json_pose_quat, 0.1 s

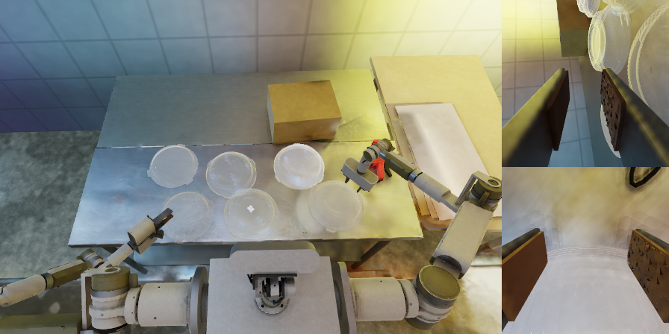R 544 -430 32, 7 -7 -99, -73 -68 0, 58. L 366 368 181, 76 -62 -22, -16 15 -98, 24. Camera -94 34 1317, 51 0 -86, -2 -100 -2
{"right": {"position": [0.544, -0.430, 0.032], "rotation": [0.018, 0.916, -0.399, 0.047], "gripper": 0.058}, "left": {"position": [0.366, 0.368, 0.181], "rotation": [0.271, -0.332, 0.707, -0.563], "gripper": 0.024}}

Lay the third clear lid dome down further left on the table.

{"left": {"position": [0.399, 0.332, 0.213], "rotation": [0.288, -0.312, 0.672, -0.606]}}
